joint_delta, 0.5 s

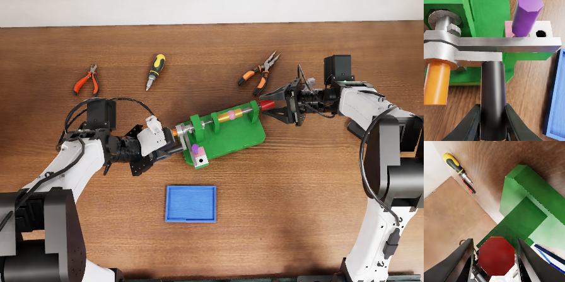R joints -1 125 80 -25 -63 60, 443 -108 84, 17 88 -43, -68 -21 -70, 37. L joints 1 98 53 -30 42 68, 323 145 77, 19 -67 -72, -96 -29 2, 19. Camera 39 34 883, 36 0 -93, -2 -100 -1

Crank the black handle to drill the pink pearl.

R500500500500500500501 L523514646365513529486
